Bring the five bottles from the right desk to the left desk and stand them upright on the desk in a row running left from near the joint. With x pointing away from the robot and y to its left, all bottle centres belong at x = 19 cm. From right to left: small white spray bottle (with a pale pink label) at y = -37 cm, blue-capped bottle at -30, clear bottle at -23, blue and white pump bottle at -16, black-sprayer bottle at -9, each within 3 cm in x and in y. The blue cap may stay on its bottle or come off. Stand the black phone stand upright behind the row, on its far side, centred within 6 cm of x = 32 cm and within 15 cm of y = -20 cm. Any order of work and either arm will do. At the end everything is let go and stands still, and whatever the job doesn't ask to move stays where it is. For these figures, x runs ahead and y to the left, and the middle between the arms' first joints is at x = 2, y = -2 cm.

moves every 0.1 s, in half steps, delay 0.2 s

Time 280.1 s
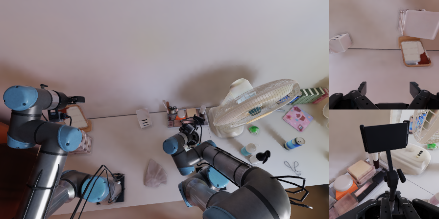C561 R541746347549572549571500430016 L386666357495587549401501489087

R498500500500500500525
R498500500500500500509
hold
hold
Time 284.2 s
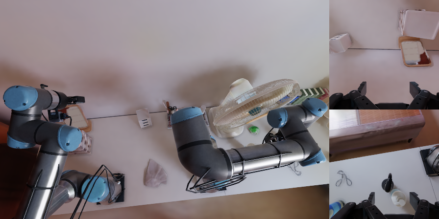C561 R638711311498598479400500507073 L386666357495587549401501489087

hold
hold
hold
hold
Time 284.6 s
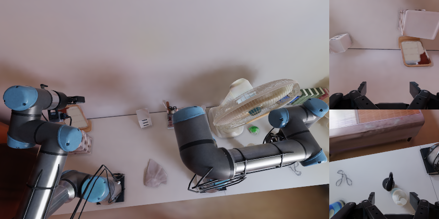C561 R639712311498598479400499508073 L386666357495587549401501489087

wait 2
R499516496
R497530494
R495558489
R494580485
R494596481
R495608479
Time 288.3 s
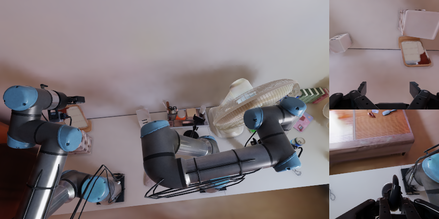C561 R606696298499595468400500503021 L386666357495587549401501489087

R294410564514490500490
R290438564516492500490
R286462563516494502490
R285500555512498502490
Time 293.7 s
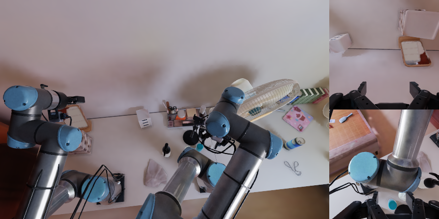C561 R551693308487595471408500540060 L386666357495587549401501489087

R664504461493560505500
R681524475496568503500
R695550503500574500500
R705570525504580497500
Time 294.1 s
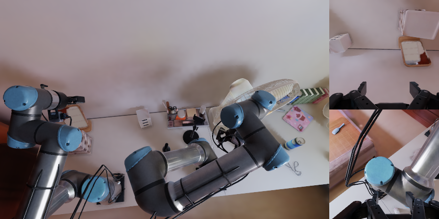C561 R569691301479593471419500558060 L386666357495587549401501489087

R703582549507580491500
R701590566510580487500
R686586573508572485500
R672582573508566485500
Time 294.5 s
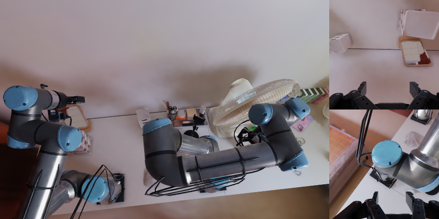C561 R593697304472594480441500581060 L386666357495587549401501489087

R654574568506560487500
R643568565506554487500
R624558556504546488500
R610550551504540488500
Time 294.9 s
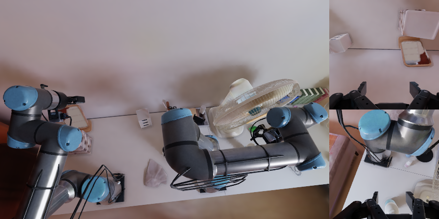C561 R614707312474596491467500594060 L386666357495587549401501489087

R591540542501532490500
R576532534501528492500
R553522525501518494500
R534514517501512496500
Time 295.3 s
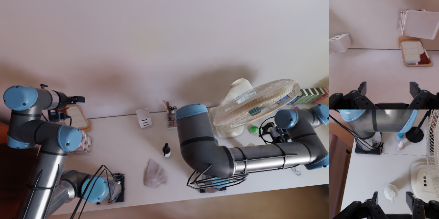C561 R628713318477597496484500599060 L386666357495587549401501489087

R519508511500506498500
R509504505
R505502505
R504502502
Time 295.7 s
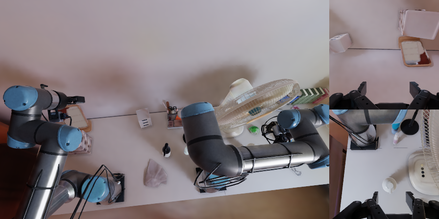C561 R633715320479598498490500600060 L386666357495587549401501489087

hold
hold
hold
hold
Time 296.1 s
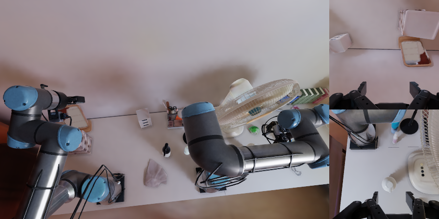C561 R633716321479598498491500600060 L386666357495587549401501489087

hold
R496514499
R492530499
R486556498
R480580497
R476596497
R474606497
R476602497500500500487
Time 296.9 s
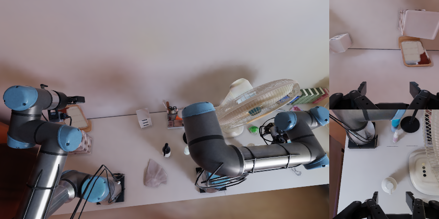C561 R632721321479598498490500600060 L386666357495587549401501489087

R476596499500500500487
R480578499500500500487
R484564500
R488544498500500500460
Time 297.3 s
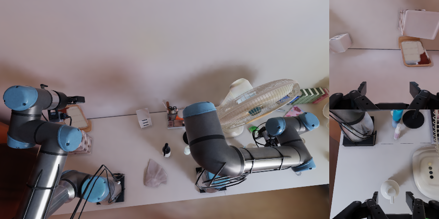C561 R630733320480598498490500600056 L386666357495587549401501489087

R492528499500500500460
R494516499500500500460
R496508499500500500460
R498504500500500502464
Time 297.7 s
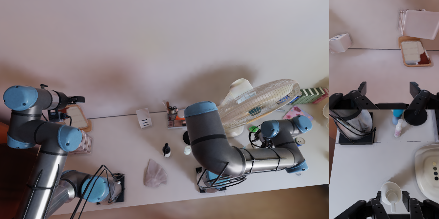C561 R628739320480598498490500600041 L386666357495587549401501489087

R498504500500500502476
R496502499500500502476
R496502499500500502476
R496502499
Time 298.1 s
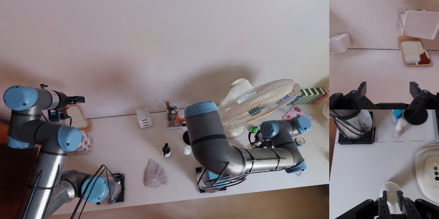C561 R628740320480598498490500600024 L386666357495587549401501489087

R496502499
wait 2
R492476497500498502490
R487450494500496502490
R458398478499480504490
R436354463499464506490
R399324442499444510490
R370306427496426512490
R351304420494416513490
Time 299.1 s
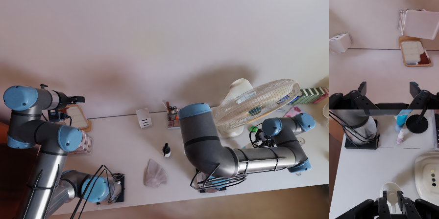C561 R624730318478597496483500599024 L386666357495587549401501489087

R341308419494410513490
R340318429493412511490
R340324441493412509490
R337336463495418505490
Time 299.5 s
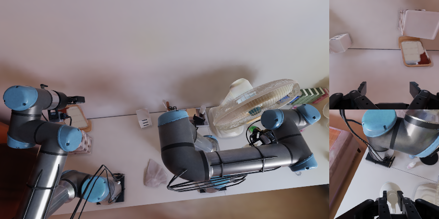C561 R608707310476596487452500588024 L386666357495587549401501489087

R333346480498422502490
R325374510504432497490
R321398531509442493490
R312442552515456490490
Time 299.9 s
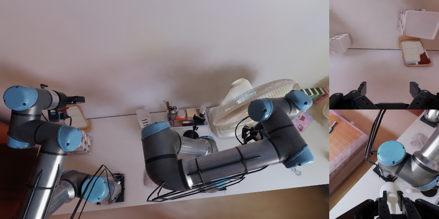C561 R589687305480595477425500566024 L386666357495587549401501489087

R306478568522468487490
R302524567524482487490
R302558563524492487490
R304590535515502492490
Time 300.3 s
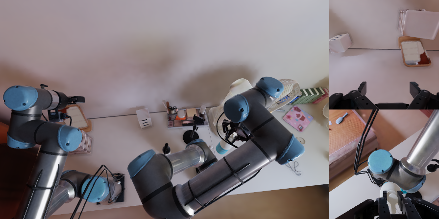C561 R567679311488597479413500550024 L386666357495587549401501489087

R305610509506506497490
R314622476495510505490
R321628451487510510490
R341638451482512512490
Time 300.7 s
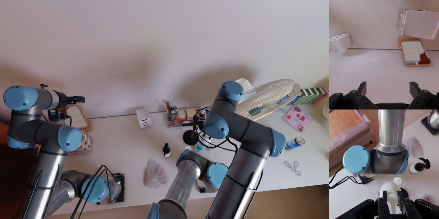C561 R544688318493599486413500549024 L386666357495587549401501489087

R358644459483512510490
R391650488489510505490
R418652514496510501490
R444652531500508498490
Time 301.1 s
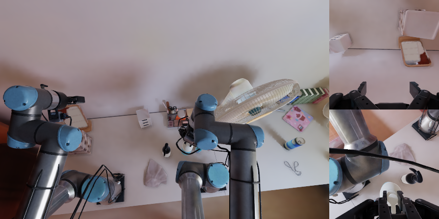C561 R524704313488597481415499553024 L386666357495587549401501489087

R460652541504508497490
R475638537504506497490
R484624530504504497490
R491604519
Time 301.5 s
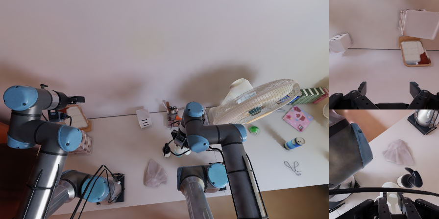C561 R516722316487597481417500556024 L386666357495587549401501489087

R494586511
R497560506
R500536502
R500520500
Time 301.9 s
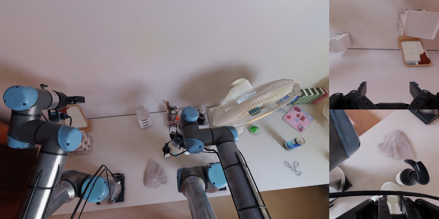C561 R514736319488598482418500557024 L386666357495587549401501489087

R502510500
R502504500
hold
hold
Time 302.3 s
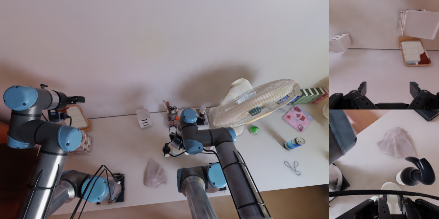C561 R514739319488598483418500557024 L386666357495587549401501489087

hold
hold
R500500500500500500526
R500498500500500500526
R498498500500500500526
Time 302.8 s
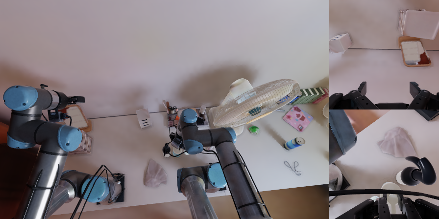C561 R514739320488598483418500557024 L386666357495587549401501489087

R500498500500500500526
R502478502502500500523
R503460506502500500506
R507418511
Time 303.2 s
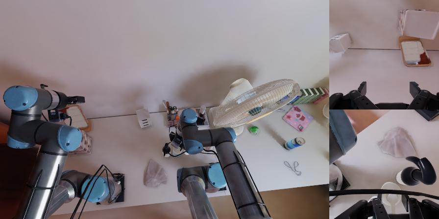C561 R514739319488598482418500557047 L386666357495587549401501489087

R512384518
R514354520
R514336520
R512340518
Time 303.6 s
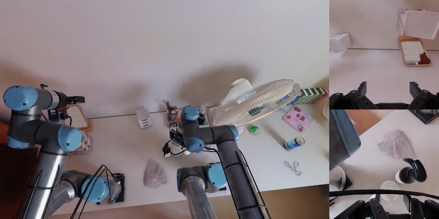C561 R515731321488598483418500557050 L386666357495587549401501489087

R510352513
R509380509
R507406507
R505438505
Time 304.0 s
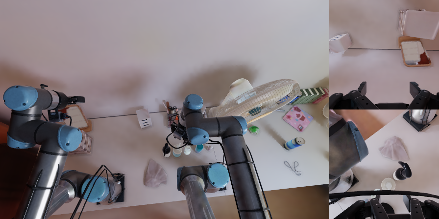C561 R516712323488598483418500557050 L386666357495587549401501489087

R504462502
R502480502
R500490502
R500496502
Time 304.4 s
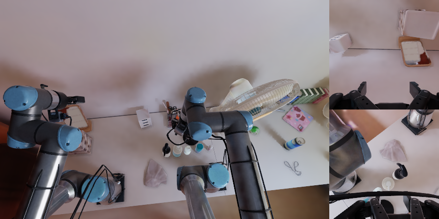C561 R517703324488598483418500557050 L386666357495587549401501489087

hold
hold
hold
hold
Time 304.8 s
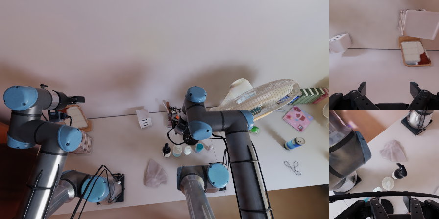C561 R517702324488598483418500557050 L386666357495587549401501489087

hold
hold
hold
hold
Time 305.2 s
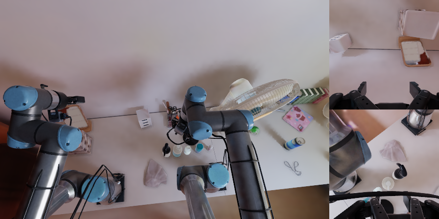C561 R517702324488598483418500557050 L386666357495587549401501489087

hold
hold
hold
hold
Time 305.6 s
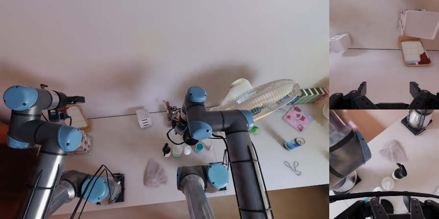C561 R517702324488598483418500557050 L386666357495587549401501489087

hold
hold
hold
hold
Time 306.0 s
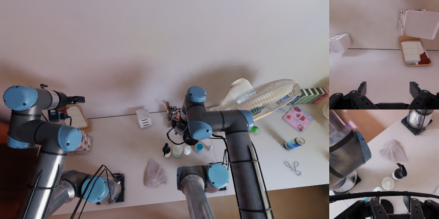C561 R517702324488598483418500557050 L386666357495587549401501489087

done
